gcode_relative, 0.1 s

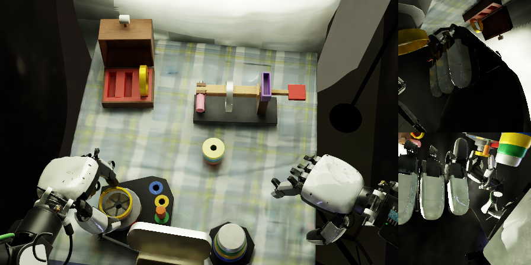R 319 -204 61, -39 65 -65, -70 -67 -25, 79, tips 40 125 69, 42 19 77, 27 75 4, 41 71 -10, 53 70 -27. L 304 133 81, 8 -65 -75, 99 14 -1, 58, tips 16 -113 84, 17 -29 86, 19 -74 17, 37 -73 8, 51 -74 -6. Camera 11 -50 1016, 43 4 -90, 8 -100 0

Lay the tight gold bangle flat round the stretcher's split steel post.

T1 G91 G1 X0.0 Y0.0 Z0.0 A0.0 B0.0 C0.0 S77.5
T2 G91 G1 X-0.2 Y-1.8 Z0.0 A0.0 B0.0 C0.0 S43.5
